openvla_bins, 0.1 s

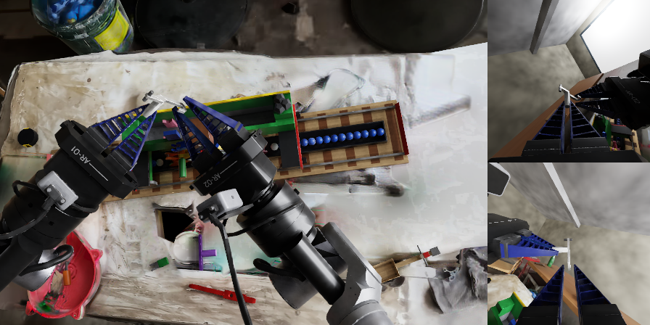R -80 -72 615, -67 -72 -19, 70 -53 -47, 21. L -125 -64 601, 73 -65 -20, 68 71 18, 11. Camera 855, -17 -26 -95

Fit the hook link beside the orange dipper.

128 128 128 128 128 128 0 128 128 128 128 128 128 0
